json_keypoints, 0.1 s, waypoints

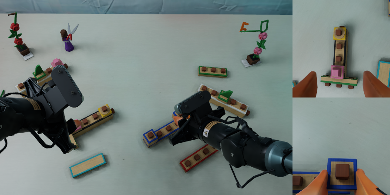R 270 -124 78, 60 35 -72, 50 -86 0, 31. L 227 152 201, 42 -26 -87, -81 -53 -24, 53. Camera -11 -3 706, 48 -3 -88, -2 -100 2
{"right": {"points": [197.4, -166.2, 164.1, 256.9, -102.0, 78.2, 282.4, -145.9, 78.0]}, "left": {"points": [176.1, 182.6, 305.2, 197.0, 132.2, 192.2, 256.4, 171.3, 209.4]}}

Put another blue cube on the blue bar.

{"right": {"points": [196.2, -167.6, 154.6, 262.4, -115.7, 68.4, 272.5, -132.9, 68.1]}, "left": {"points": [175.2, 183.1, 304.7, 196.8, 132.5, 191.9, 256.3, 171.8, 209.6]}}
